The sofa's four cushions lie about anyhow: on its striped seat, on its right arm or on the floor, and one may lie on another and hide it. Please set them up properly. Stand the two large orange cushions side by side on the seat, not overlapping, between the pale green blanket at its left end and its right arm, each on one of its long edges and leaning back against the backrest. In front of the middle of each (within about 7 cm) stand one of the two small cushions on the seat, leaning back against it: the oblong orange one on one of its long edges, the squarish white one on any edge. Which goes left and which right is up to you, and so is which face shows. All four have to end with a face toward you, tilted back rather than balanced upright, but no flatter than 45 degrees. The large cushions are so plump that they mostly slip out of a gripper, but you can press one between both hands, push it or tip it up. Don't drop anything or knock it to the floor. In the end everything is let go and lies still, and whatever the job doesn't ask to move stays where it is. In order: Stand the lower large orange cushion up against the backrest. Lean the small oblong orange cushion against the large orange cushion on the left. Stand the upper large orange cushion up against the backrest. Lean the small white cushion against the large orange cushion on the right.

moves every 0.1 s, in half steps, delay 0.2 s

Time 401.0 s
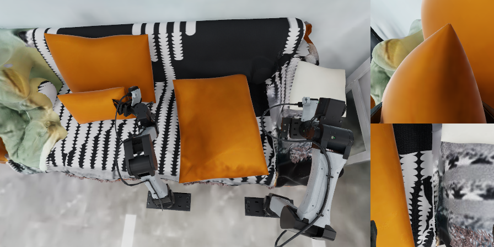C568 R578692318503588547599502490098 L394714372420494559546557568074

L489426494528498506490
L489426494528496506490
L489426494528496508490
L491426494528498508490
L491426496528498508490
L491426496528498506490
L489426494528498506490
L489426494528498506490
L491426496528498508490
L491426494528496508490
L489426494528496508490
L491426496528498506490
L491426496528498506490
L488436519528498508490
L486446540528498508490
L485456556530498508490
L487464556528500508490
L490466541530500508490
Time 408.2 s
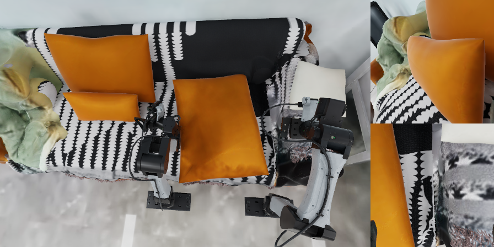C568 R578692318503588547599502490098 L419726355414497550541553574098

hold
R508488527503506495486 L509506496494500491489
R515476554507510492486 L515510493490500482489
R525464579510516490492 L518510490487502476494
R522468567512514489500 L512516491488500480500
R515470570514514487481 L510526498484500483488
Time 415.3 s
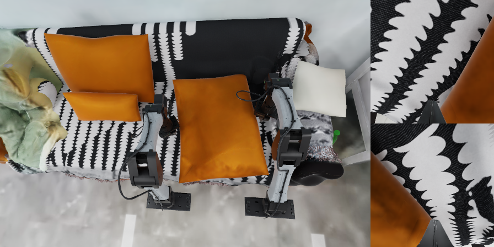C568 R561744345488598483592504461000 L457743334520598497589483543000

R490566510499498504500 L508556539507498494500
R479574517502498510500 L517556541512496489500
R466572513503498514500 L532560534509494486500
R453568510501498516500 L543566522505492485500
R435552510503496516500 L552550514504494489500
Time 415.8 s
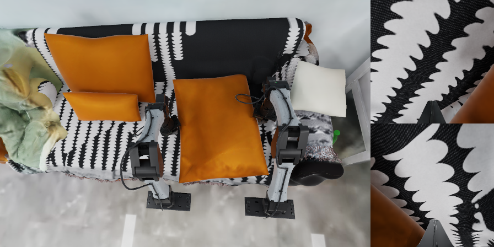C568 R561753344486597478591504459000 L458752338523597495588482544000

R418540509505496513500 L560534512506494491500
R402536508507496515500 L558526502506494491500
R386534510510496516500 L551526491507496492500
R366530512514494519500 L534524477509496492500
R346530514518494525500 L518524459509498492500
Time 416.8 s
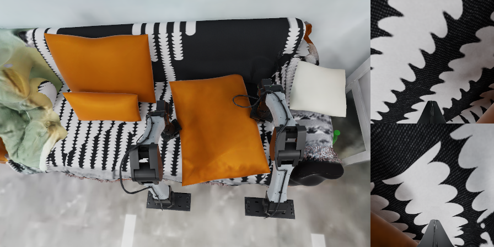C568 R560756347495599487590499457000 L459758335525597501585477548000

R354532488496490542500 L528518488501502494500
R354532488496490542500 L528518488501502494500
R354532486496490542500 L528516488501502494500
R354532486496490542500 L528516488501502494500
R354532486496490542500 L528516488501502494500
R354532486496488542500 L528516488501502494500
R354532486495488542500 L528516488501502494500
R354532486495488542500 L528516488501502494500
R500500500500500500500 L500500500500500500500
hold
R494500499
R490502500 L504500501
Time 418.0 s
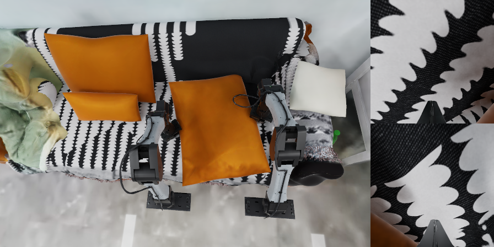C568 R560756347495599488590499456000 L458758335525597501584477549000

R490504500 L505500503
R490504500 L505502503
R478510503501514506500 L504502501500496502500
R467514507504528509500 L504502501500492502500
R455520511507542513500 L505502503499488504500
R446526515508548517500 L505502503499484504500
R433526520512548520500 L505502503499482506500
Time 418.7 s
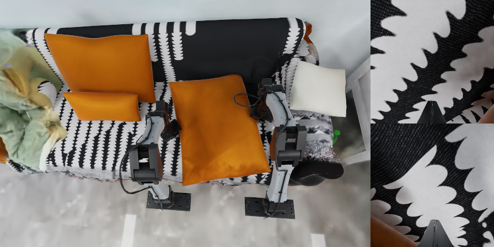C568 R561756347495599488586498449000 L458758335525597501584477549000

R419524525515546523500 L505502503500482508500
R407522524515534523500 L503502504502484508500
R392522523516522525500 L505502503502488508500
R380520523516510525500 L503504505504492507500
R368518524516502525500 L501504506506494507500
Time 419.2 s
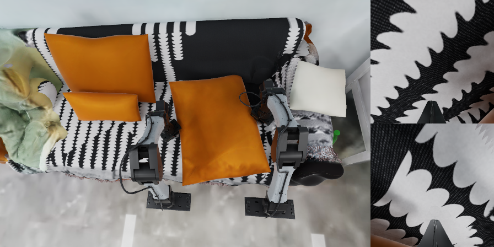C568 R562758346495599490567496426000 L458758335525597500580479556000

R356518526514494528500 L495508505506494507500
R356518526514490530500 L495508505505496505500
R358518524513488532500 L499508504505496505500
R348520526513486534500 L495510503507498505500
R352520523513486534500 L498510502507498505500
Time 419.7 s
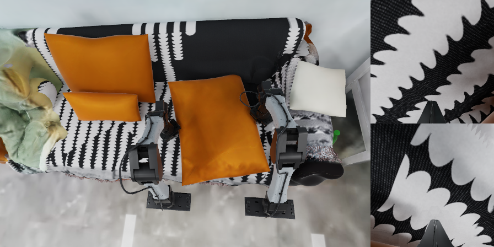C568 R561758347498600492560495420000 L457758335524597501579480558000

R355520522511484534500 L501510504507498503500
R346520526511484534500 L500512492507500503500
R350520523509482535500 L502512491507502503500
R355522520509482535500 L507512492507502503500
R347526520505484536500 L506510491508504500500
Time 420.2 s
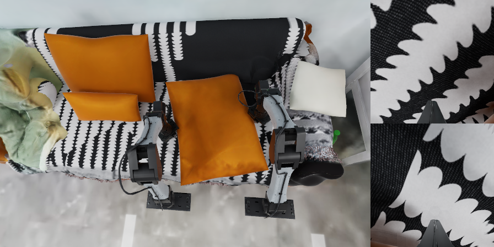C568 R559758349498600494559497420000 L454758335523597501578481559000

R350526515503484536500 L509510492508506500500
R353526512503482536500 L511510494508506500500
R360528503502482536500 L515510501508506500500
R349526509502482536500 L513510485510508500500
R349526509502482536500 L513508485510508500500
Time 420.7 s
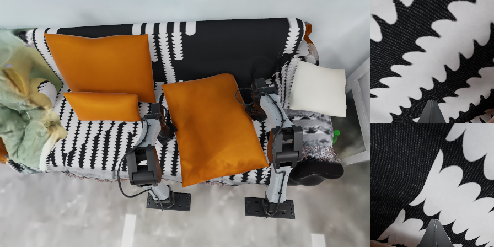C568 R556757352499600498559499419000 L452758332522598501577482561000

R351526509502482536500 L514508487510508500500
R353526502502482536500 L515508495508508500500
R357524499502482536500 L516508499508508500500
R357524499502482536500 L516508499508508500500
R359526499502480536500 L518508498506508501500
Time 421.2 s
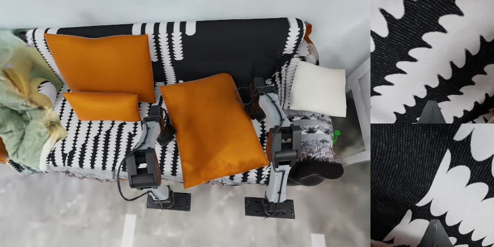C568 R555757354499600498559499419000 L452758331522598503577481561000

R359526499502480536500 L518508498506508501500
R359524499502480536500 L518508498506508501500
R358524497502480536500 L518506498508508498500
R358524497502480536500 L518506498508508498500
R358526497500480537500 L518506498508508498500
R358526497500480537500 L518508498508508498500
R358526497500480537500 L518508498506508499500
R500500500500500500500 L500500500500500500500
hold
R494502499
R492502500
R490504500 L503502504
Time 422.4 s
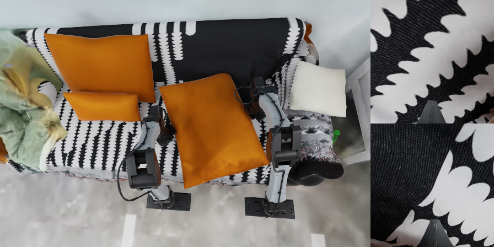C568 R555757354499600499558500419000 L451758331521598503577481561000

R474508520505490513500 L500502502503500495500
R459512539509484525500 L498502502506500489500
R445514561516476536500 L498500500506500482500
R431516578523472542500 L498502500508500480500
R418516587528470545500 L498504498508500480500
R405512594531468549500 L499506496510502480500
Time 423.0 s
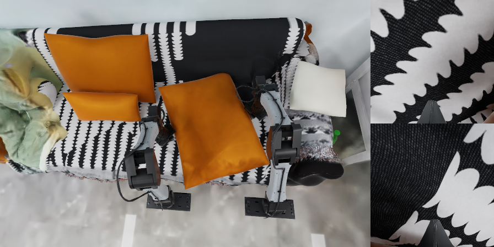C568 R555758356492600497560502420000 L451758331526596504576477561000

R402508576527470543500 L501506496509502484500
R402506559526472537500 L502506498509502486500
R408502540522474526500 L504504501511502492500
R406500530520476518500 L502506500509502494500
R402500531522472516500 L502504500512500498500
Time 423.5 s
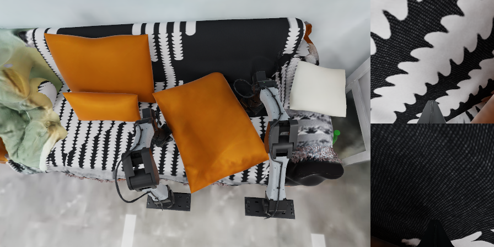C568 R546760368471596506565524427000 L450758331536593507572468561000

R396502532524468517500 L503502504516500499500
R387504538527462521500 L506498499520500500500
R380506540529458522500 L507494496523498501500
R369506540530454524500 L513492485525498503500
R359506540532452526500 L517492476527498502500
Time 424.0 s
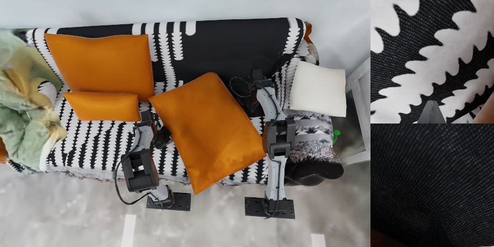C568 R541760373467594511569532435000 L450759328537593509571466561000

R350504534532448528500 L522494467528498504500
R346504526532446528500 L525494464526498505500
R342504517530444528500 L527496464524500507500
R340504509530444528500 L529496465526500509500
R341504503530444528500 L533496471526504509500
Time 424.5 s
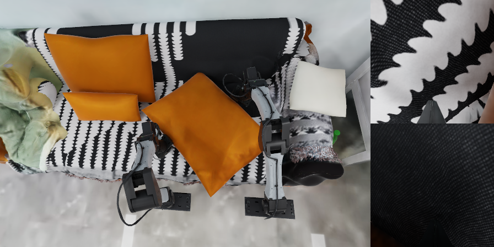C568 R533760382460589521575545451000 L451759320535592518570462561000

R346504496528446527500 L533494481526506509500
R350506489524448526500 L533492493526508507500
R362506478515456523500 L528492508525510503500
R366504473513458522500 L529492512525512501500
R369504468511458522500 L530492514522512499500
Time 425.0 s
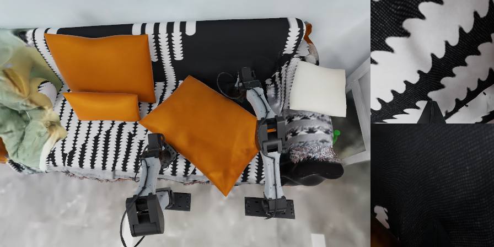C568 R524760389451582529578556473000 L454759309526594523569465563000

R368506466511458522500 L532490514524514499500
R368508464509458523500 L532488516526514499500
R368508464508458521500 L532488516526516499500
R367510462508458521500 L534486515526516499500
R369510460508460519500 L532486518524516497500
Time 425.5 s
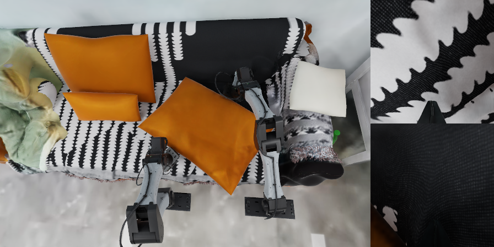C568 R520759392446578532578561484000 L455760305522594525569467564000

R374508457504462518500 L529486522523516495500
R378510454501466516500 L526486527523516495500
R382512453499466516500 L527486529523516495500
R383512451499468516500 L527486529523516495500
R385512451497468517500 L525484530523518495500
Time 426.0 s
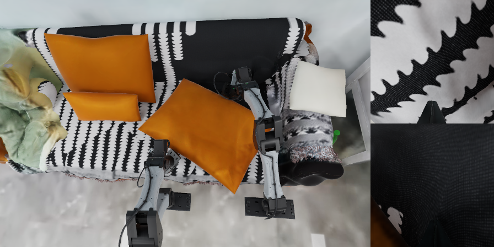C568 R517759393443576533578562490000 L456760304521594526569467564000

R385512451497468515500 L525484532523518495500
R387514448497468515500 L525484532523518495500
R387512450497470515500 L525484532525518495500
R406492463501470522500 L534482534527512494500
R425472473504470530500 L542482534529508494500
R434462479505470532500 L547482537531504493500
R452442486507472535500 L553478540533504493500
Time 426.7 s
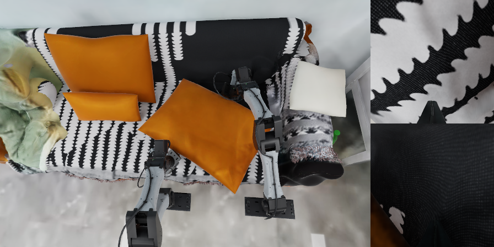C568 R517759393442574533577564492000 L457760303520595526569468565000

R470426492509474535500 L557476545536500495500
R480424490509478533500 L553476548538500494500
R483414487511480530500 L549476547538496496500
R493410487512484528500 L542480542535488501500
R500396490516486525500 L539482539533486503500
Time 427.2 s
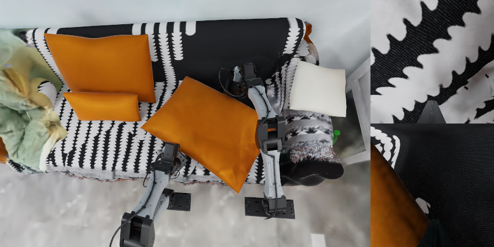C568 R516750393429564529566575497000 L464760302519594530569466563000

R503374483519490525500 L540480543531484504500
R503354477523492522500 L538480545531482504500
R504338471525494521500 L539480547529482504500
R500358482526494517500 L532474553531484500500
R494394489523494513500 L524470554532486495500
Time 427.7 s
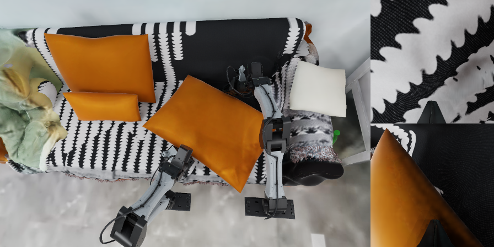C568 R520742390422556527557582496000 L470761301512593534570468564000

R509410484519498510514 L533462560533488493500
R523408473514502509509 L544462562534488495500
R533384464517506511506 L552462565532486497500
R525380474522504510500 L546460564534488495500
R526376470524506509508 L552458565533488491500
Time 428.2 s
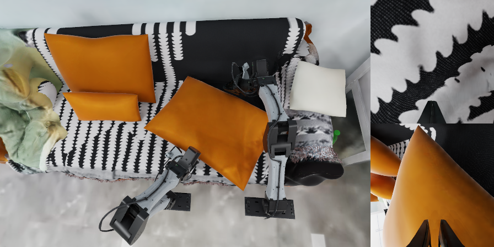C568 R522732386419552528553585495009 L472763301504594535569472566000

R528386466522506508508 L563456566534490489500
R536392458518508506500 L572456569532490489500
R527402472522506506500 L571454567534494485500
R532400467520506506509 L583452573535498480500
R530402457518508506509 L596450578536500476500
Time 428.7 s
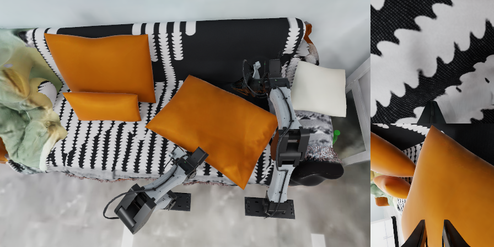C568 R530718380420549534550586492016 L472764302490593536567480571000

R536400449515510505500 L606448584538500476500
R524412460515506505500 L608446586539502469500
R509426476517502503500 L612446585541506463500
R495450485515496503500 L614446586542510458500
R492464489515496503500 L614446584542512458500
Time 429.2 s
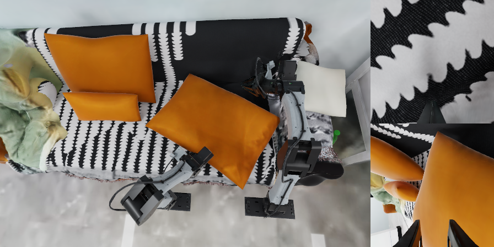C568 R539707374422547542547587489024 L470764302478592533565488575000

R490462492516496501500 L614446584542512458500
R490462492516496501500 L614446584542512458500
R491460494518494500500 L614446584542512458500
R491460494518496500500 L614446586542512458500
R491460494518496500500 L614446586542510458500
R491460494518496500500 L614446584542510458500
R491460494518496500500 L614446584542510458500
R491460494518496500500 L614446584542512458500
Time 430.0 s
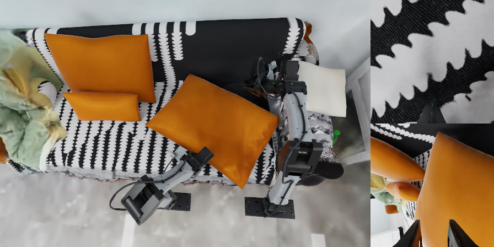C568 R539707374422547542547588487024 L470764302478592533565488575000

R491460494518496500500 L614446586542512456500
R500500500500500500500 L500500500500500500500
R500500500
R500506502 L502498502
R501508504 L505498505
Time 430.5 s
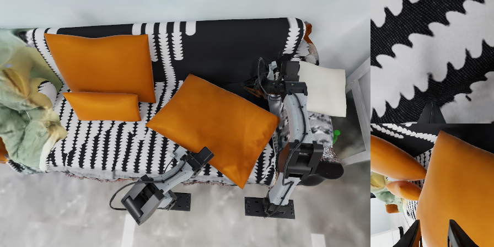C568 R539706372422547542546588488024 L470764302478592533565489576000

R500508502 L505498505
R520474477498506500505 L496470491
R538442449498510502505 L484442475
R547426433497514505509 L488436470508508498500
R555418429499516504506 L492440471513512501500
R550432434497514505500 L488460472510514508500
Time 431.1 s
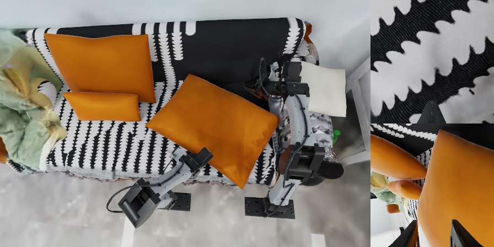C568 R541702369423547543546588487030 L470760300480592533565487575000

R527472455491508506500 L482474481508506511500
R532488457489510506511 L490478492514508509500
R539488453489512508511 L502480498522514508500
R552474444489516508506 L510480500526520507500
R563464440495520507513 L509482502530522508500
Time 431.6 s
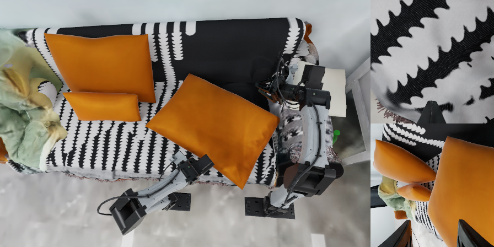C568 R550689359426544551543589484042 L472755294484592536574487566000

R563468440496520509513 L507486503530522508500
R563480440494520509506 L507490503532522508500
R566494445494522511515 L507492505532522508500
R569504449494522511514 L510490508534522505500
R569508451496522511508 L517488511535522501500
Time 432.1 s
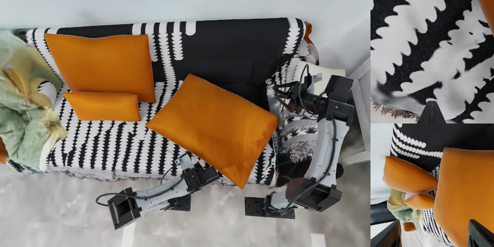C568 R564682348434542562536590478060 L477754291490588546586484548000

R573510456498522511515 L519488510535524499500
R573514460500522510515 L522488510535526499500
R574518462500522510507 L523486512535526499500
R548514476501514506500 L515486515530518498500
R546514478503514505511 L515486515530518498500
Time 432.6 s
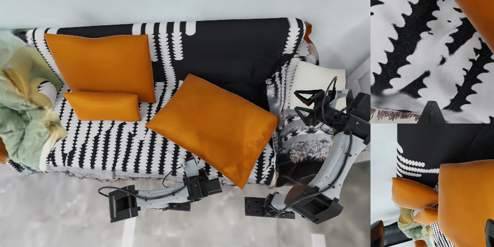C568 R581683339444539573525592469085 L482753288498583556594483529000

R557516478505516505511 L519488512531522500500
R572520475507520505506 L524488509533528499500
R562514485508514500500 L517488513528520498500
R559514488508514498500 L517486513528520498500
R565518488510514498500 L520486510530522498500
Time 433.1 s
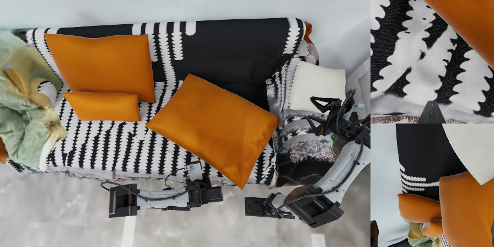C568 R594688333453537580514593465095 L486753287506578563598482513000

R579528485508518500500 L526486507533528499500
R567522490508514500500 L519486510528520498500
R568524492508514500500 L521484512528520498500
R574532493507514503500 L522486510530522498500
R588542490505518505500 L526486507532528497500
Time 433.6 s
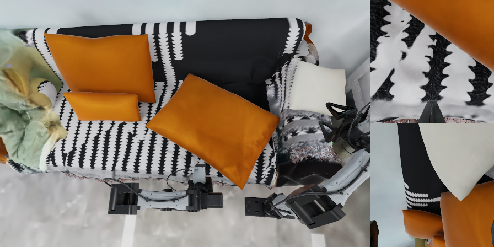C568 R605690328462535586509594466095 L490752285514573567599483497000

R574536495503514505500 L520486508528520496500
R573538495503514505500 L522484510528520496500
R578538492505516505500 L526480507529524494500
R591544487506518507500 L529482504532528495500
R576538490503514505500 L522482508527520494500
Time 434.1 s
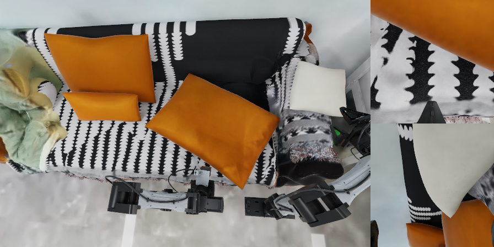C568 R617694325472532591504595468095 L494752284524568569597487479000

R549528500503508504500 L532476506529526492500
R522518506 L539476500533532491500
R514514507 L546476494535540493500
R511514506 L552472493537544492500
R511512506 L557466506534538489500
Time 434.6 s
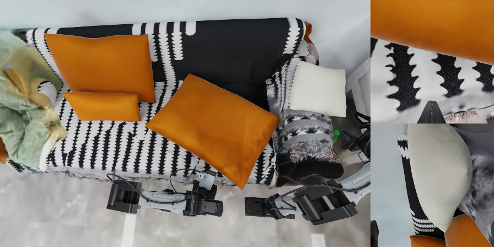C568 R627698322479530593499595469095 L499753281536563569591494459000

R509514506 L559464516532532487500
R509514506 L560466532523518485500
R509514506 L560470545517508484500
R509514506 L559476547511500485500
R509514504 L562474544509498484500
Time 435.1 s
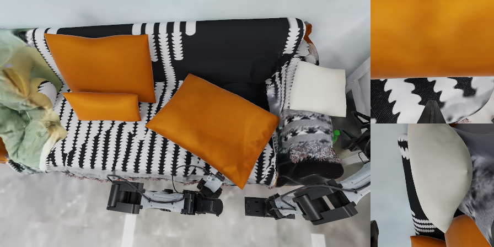C568 R627698322480530593499595469095 L507752283550554568580503440000

R509514504 L570464542508496478500
R507514505 L577456543509494474500
R507512503 L579450547510492469500
R505512503 L582442550511490467500
R505512503 L585438556511488467500
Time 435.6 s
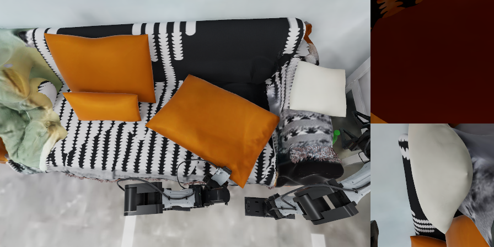C568 R628698323479530593499595470095 L513756290545557569580509440000

R505512503 L575442558512486469500
R505510503 L565452558513486473500
R505510503 L559454559513484475500
R505510503 L556454560513482477500
R504508501 L551450557513484475500
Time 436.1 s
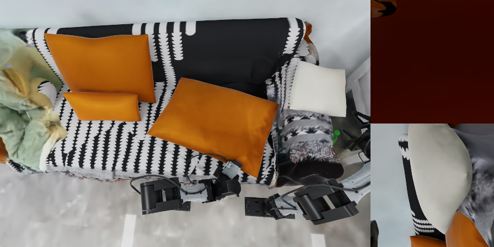C568 R628698323479529593500595470095 L525755297546554571582506443000

R504508501 L543452550512484477500
R504508501 L527454541512486479500
R502508502 L525456540512486479500
R504508501 L520460537512486481500
R502506502 L523460540512486481500
